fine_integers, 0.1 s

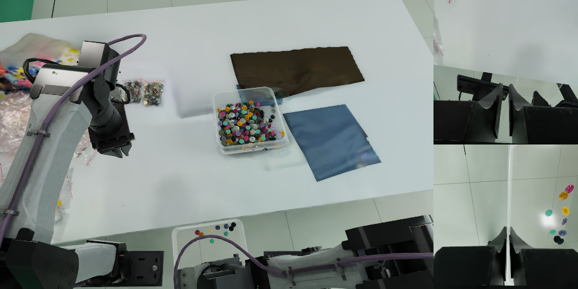R -2 -16 252, 12 47 -87, 98 10 18, 2. L 234 204 478, 16 5 -99, 28 -96 0, 9. Camera -22 6 1080, 41 -1 -91, 0 -100 2
-248,-1578,25179,-18545,-21487,-6555,222,23409,20362,47772,-30761,-4460,-2580,924

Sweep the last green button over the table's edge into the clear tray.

-248,-1578,25179,-18545,-21487,-6555,0,23414,20343,47795,-30773,-4455,-2584,1024
